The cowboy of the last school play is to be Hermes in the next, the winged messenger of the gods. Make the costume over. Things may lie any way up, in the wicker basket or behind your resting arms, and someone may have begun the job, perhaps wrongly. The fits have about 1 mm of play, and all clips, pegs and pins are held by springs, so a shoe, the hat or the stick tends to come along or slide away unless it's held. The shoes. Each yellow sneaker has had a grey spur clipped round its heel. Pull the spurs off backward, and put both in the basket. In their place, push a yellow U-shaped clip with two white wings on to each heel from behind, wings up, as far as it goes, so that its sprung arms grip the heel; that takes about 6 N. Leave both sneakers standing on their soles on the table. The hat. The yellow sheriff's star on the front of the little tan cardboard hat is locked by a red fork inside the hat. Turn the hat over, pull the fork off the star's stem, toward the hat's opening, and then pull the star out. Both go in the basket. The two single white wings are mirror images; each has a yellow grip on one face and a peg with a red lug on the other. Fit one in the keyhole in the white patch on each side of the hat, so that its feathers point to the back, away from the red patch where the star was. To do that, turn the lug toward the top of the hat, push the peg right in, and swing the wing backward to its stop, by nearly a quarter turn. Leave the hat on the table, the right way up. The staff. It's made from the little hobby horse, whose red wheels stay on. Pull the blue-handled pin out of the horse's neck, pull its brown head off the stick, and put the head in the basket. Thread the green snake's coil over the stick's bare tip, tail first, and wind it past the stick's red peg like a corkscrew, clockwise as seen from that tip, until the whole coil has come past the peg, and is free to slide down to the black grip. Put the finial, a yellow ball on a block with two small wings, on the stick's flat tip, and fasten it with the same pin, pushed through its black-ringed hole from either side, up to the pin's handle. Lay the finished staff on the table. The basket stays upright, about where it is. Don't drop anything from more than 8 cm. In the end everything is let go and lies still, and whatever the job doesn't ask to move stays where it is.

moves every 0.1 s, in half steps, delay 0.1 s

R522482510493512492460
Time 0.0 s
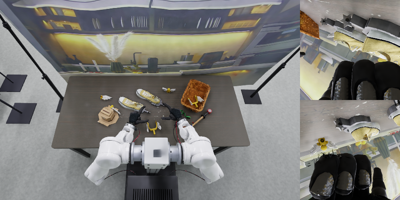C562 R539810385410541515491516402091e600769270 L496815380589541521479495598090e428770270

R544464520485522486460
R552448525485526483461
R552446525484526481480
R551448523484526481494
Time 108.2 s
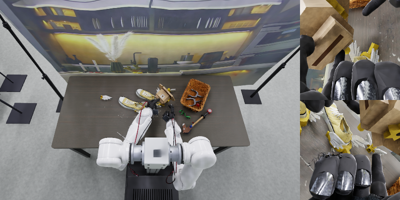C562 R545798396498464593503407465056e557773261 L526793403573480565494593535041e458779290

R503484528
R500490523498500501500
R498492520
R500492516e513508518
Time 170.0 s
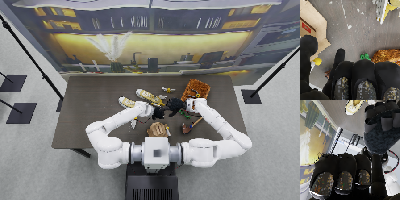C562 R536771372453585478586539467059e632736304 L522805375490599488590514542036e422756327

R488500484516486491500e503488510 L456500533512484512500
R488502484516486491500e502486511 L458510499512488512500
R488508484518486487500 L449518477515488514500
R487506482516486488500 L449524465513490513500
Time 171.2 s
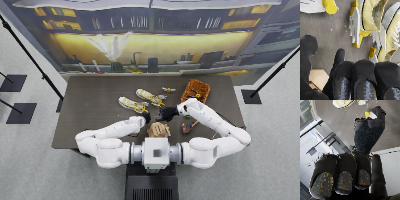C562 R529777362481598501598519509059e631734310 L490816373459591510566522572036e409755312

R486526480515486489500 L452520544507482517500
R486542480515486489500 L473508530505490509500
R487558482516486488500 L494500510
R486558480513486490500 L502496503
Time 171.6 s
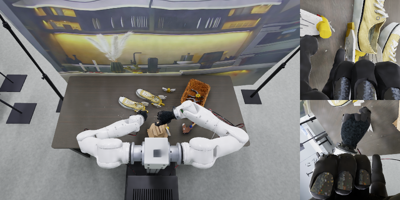C562 R527785359489599512598508520059e630736312 L483819379451586509557524578036e411755313

R491550484508490493500 L502498503
R494542490505494497500 L502498503
R496536493503496498500
R498530492502496496500
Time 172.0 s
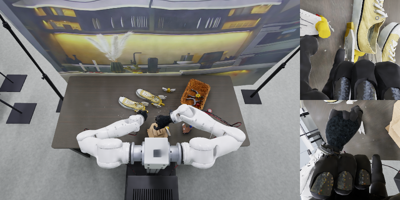C562 R525794357492598518596503527059e628739313 L483819379451587509557524578036e411755313

R499524494e499498505
R498518497502498499500
R500516500
R500516500503500498500
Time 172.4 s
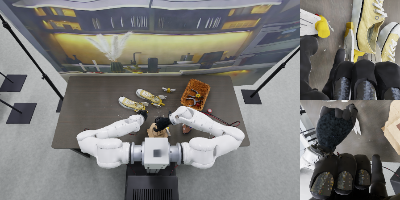C562 R524799355493598519596501529059e627739314 L483819379451587509557524578036e411755313

R499516498
R498516497502498499500
R499510498
R500504500
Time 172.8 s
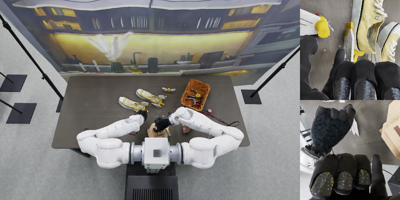C562 R524801355494598521595499530059e627740314 L483819379451587509557524578036e411755313

hold
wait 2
R499522505 L489518502
R499542510500504500500 L479536503501500502500
R500534504 L478530499
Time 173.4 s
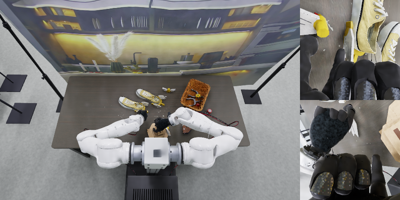C562 R524804356494597522595499530059e626741314 L483820380452587510558523578036e411755313

R500530504 L484528496
R500530507 L484528500
R502528503 L480528498
R501520502 L486520496
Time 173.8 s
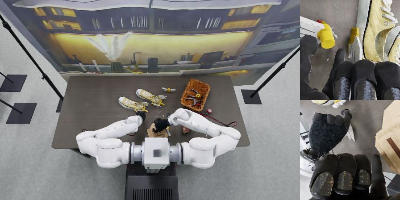C562 R524810358494598521596499529059e625743315 L479826380451587510557524579036e410755312

R498516501 L491516496
R501514495500500500490 L492512498501500502489
R504510486500500500490 L494508497501500502489
R507510484499500498495 L496506498498500501495
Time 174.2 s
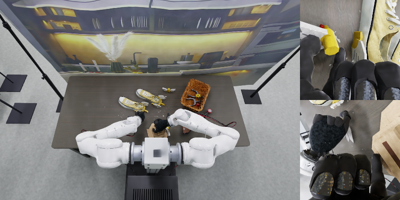C562 R524812358494597522596500529053e624744315 L478828380450586510557524579028e410755311

R506508483 L498504497498500501476
R507510480 L499502498500500500475
R507512480 L499502498500500500488
R505512485497500499460 L499502498500500500488
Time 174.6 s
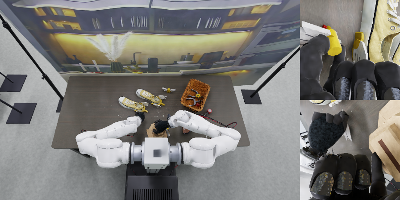C562 R524813356494597523596500529050e625744314 L478829380450586510557524579015e410755311

R505510488497500499460 L499502498500500500488
R504508495499500498463
R506508494499500498463
R506508494499500498463
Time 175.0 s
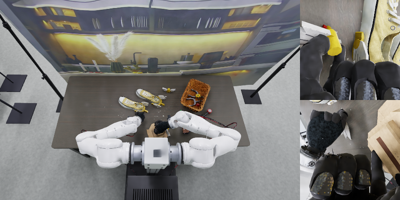C562 R524813355493597522596500529041e625743313 L478829380451586510557524579015e409755311

R504508495
R504508495
R504508495
R506508494
R506508494
R504508495
R504508495
R506508494
R506508494
R504508495
R504508495
R506508494
R507474496497502499490 L500464500
R508438498497504499490 L501428502
R510424517505516509490 L522396517496490493490
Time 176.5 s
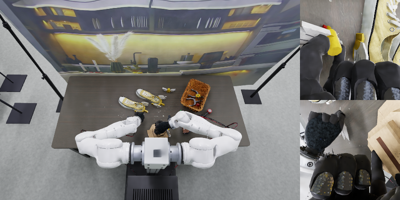C562 R525810353494598520596500528041e627742312 L477825379450586508557525579015e409755312

R518432531511526515490 L537388524491480489490
R525454527507528512490 L549400532492478486490
R521464525507526512490 L546420531491478484490
R518474519506522510490 L536442525491482489490
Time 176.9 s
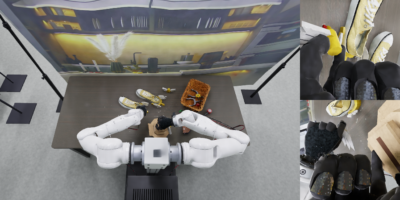C562 R529798359490596527599507511041e632735306 L483807382455589495547529583015e413755317

R521472520506524510490 L541448530490476487490
R522464526507530512490 L549450532486470485490
R526464529508532514490 L555448535485470483490
R526468529507530517490 L552452534485470483490
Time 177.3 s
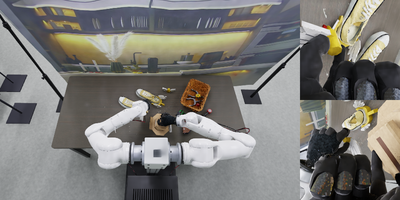C562 R533792365487593534598516492041e635729301 L492798387466591478534534588015e424758326

R526474529507532517490 L552458534484468484490
R526480529506532515490 L552460534484468484490
R525488527506532515490 L553462531484470484490e550476550
R526492529508532514490 L552464530484470484490e543468549
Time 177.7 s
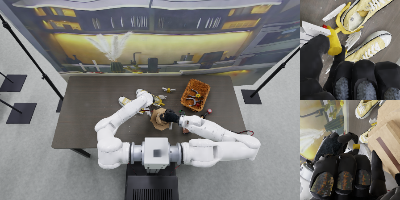C562 R538786371485589543591529471041e637725297 L502791392483590460518542589015e437758334

R525498527506532515490 L550466533485470486490
R524504525505532516490 L553468531484470484490
R525512527505532516490 L550468531483470482490
R525518527506532515490 L552470530483470482490e534458538
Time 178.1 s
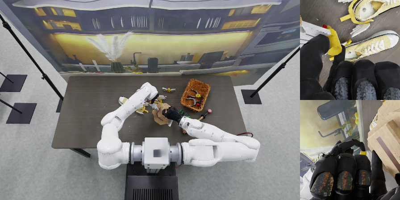C562 R543785378486585551578541453041e637727296 L512785398503585448503552585015e447753343

R525522527506532515490 L552474530484468484490e529452538
R523526528506532515490 L547476533486470488490
R524528530507532517490 L551480528482470485490
R523528528507532517490 L551482528481470483490
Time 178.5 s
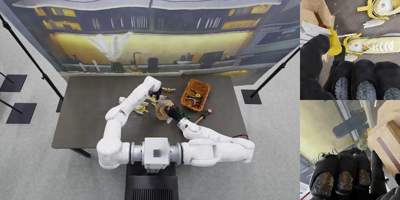C562 R548789384490580559560552440041e634735296 L522781403525577441491563577015e454746348

R526528529506532515490 L551492528484470484490e536468518
R522524526504530514490e470556485 L549500524485472486490e530470515
R516518519503520510490e476542484 L529504518490482492490
R510506508502510503490 L522510510493488492490
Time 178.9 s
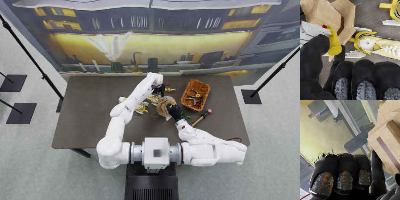C562 R552794390494577564541560432041e629744295 L532781408544566440483572567015e462741351

R505502501 L519514509494490494490
L520514507494492494490
L517510506494492494490e507490505
L514508504495494496490e503488505
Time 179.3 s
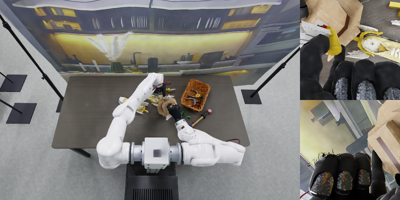C562 R553794390496576565539561431041e628747294 L535784410551562440482576563015e466740351

L509508507497494499490
L510506506498494497490
L514506504497496495490
L513504502497496495490
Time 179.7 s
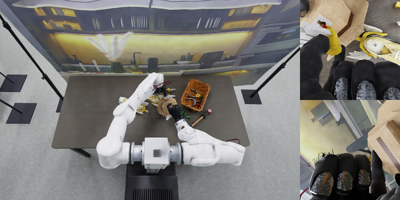C562 R553794390496576565539561431041e628747293 L537786412555560442480577560015e467739352

Re497506490 L509500499
Re497506490 L506496499
L504496500
L504496500
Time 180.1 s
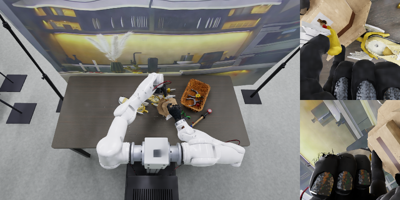C562 R554794390496576565539561431041e628747293 L537787412556558442480578559015e467739351

L504496500
hold
hold
hold
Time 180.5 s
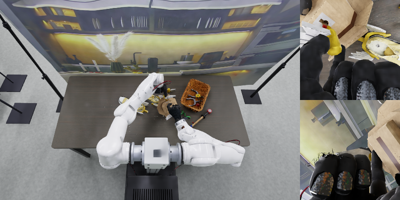C562 R553794390496576565539561431041e628747293 L538787412557558442481578559015e468739351

hold
L503504498500502500490
L508506493499504498490
L508508493
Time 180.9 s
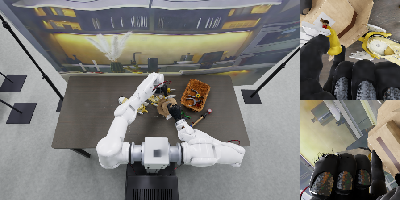C562 R553794390496576565539561431041e628747292 L538787411557558441481578559015e468739351

L508510493
L509510492
L508508493
L502504492
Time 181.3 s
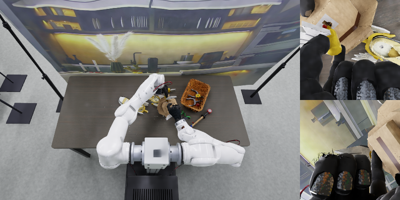C562 R553794390496576565539561431041e628747292 L540788410557557440483579559015e469740351

L498500492
L493504492
L491508496e489496504
L496510500e494492506
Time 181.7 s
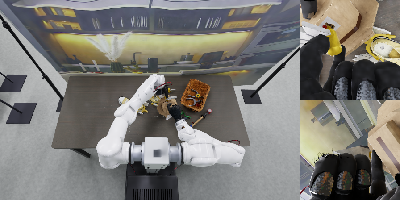C562 R553794390496576564539561431041e628747292 L540788409557557441483579559015e468741351

L498510504
L504504502
L506500499
L504498495
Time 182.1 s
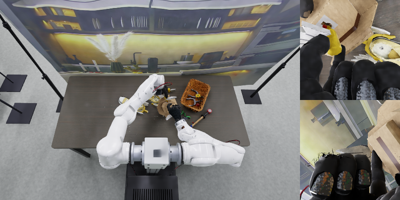C562 R553794390496576564539561431041e628747292 L540789410557557441482579559015e467740351

L500498493
L496500493
L494506494
L496510498
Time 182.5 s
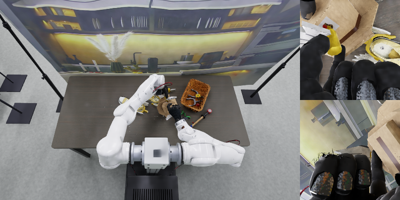C562 R553794390496576565539561431041e628747292 L540788409557557441483579559015e467740351

L501510502
L503508498
L503502494
L504506491e494498501
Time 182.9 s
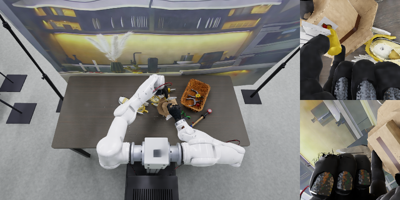C562 R554794390496576565539561431041e628747292 L540789409557557441482579559015e467740351

L505510488e494500501
L500508493
L502508492
L504512491
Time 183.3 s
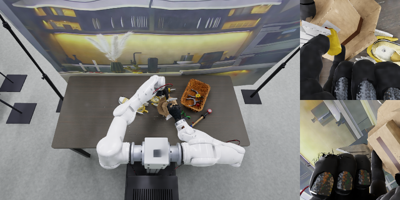C562 R553794390496576565539561431040e628747292 L541790408557557441482579559015e466740351

L502510492
L500506496
L501504497
L501504497
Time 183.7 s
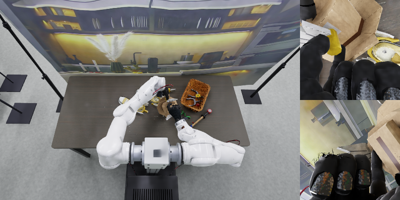C562 R553794390496576565539561431040e628747292 L542791407557557441482579559015e466741351

L500504496
L499504498
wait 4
R504500507495490512490 L501500497505512488490
R508502509488480523490 L501500497510522478490
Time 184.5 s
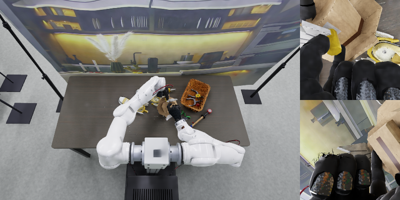C562 R553795390493577563538561430040e628747292 L542791407556557440484578560015e465742350

R514498515490476522490 L501496497513522474490
R515498517490476522490 L502496499513522474490
R515500517490476522490 L502496499512524472490
R515502517491478524490 L502496499512524472490
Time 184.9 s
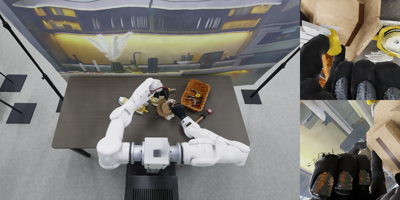C562 R555796392469579552539561431040e631741293 L542792407555553435509573568015e460747348

R513504518489478525490 L499496498513522474490
R511504519488478523490 L499498498513522474490
R511504519488478523490 L500498500513522474490
R511506519487478526490 L500498500512522472490
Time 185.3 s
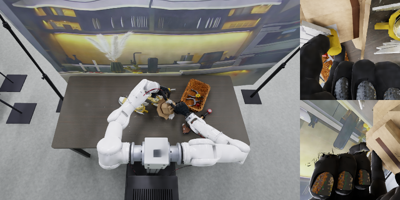C562 R556797394447576537540562432040e631742296 L542791406553550431534562571015e456750346

R509506520487478526490 L500496500512522472490
R507506519487480526490 L500498500513522474490
R506504515493490516490 L500498500508514486490
R504500511
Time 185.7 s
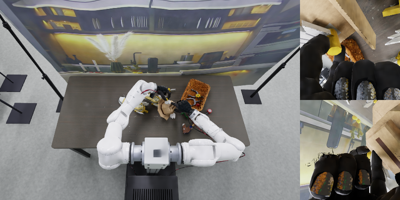C562 R557799396429568521540563433040e628746300 L542791406550547427555548568015e455751345

R504496507
R504496507
R504498507
R504498507
R504496507
R504496507
R504496507 L502498499500500500525
R503496505 L502498499500500500525
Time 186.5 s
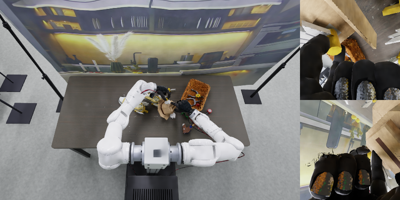C562 R557799396429567520540563433040e627747301 L541791406550547427555548568015e455751345

R503496505 L502498499500500500518
L502496499
L502496499
L500496500
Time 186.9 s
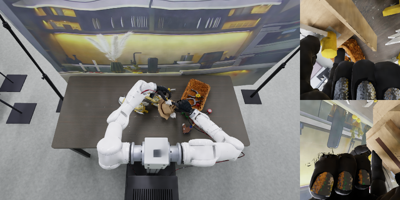C562 R557799397429567521540563433040e627747301 L542791406550546427555548568033e455751345

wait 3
L485484522
L471470545
L476474542
R523490484496500498490 L492484521
